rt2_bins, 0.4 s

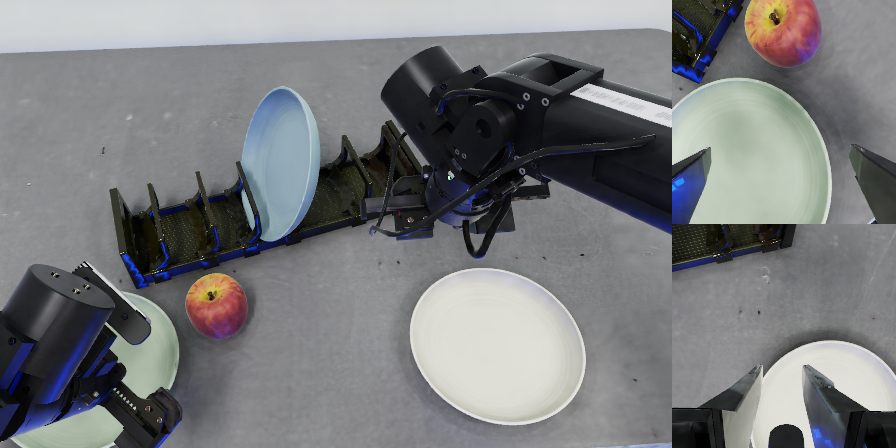R 325 -148 157, 40 -4 -92, 0 -100 4, 26. L 215 175 95, 52 -14 -84, -63 -73 -27, 89. Camera -46 -15 621, 63 -4 -78, -6 -100 0

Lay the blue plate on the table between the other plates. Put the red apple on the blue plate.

0 161 210 154 64 63 139 180 163 125 118 61 120 80 1
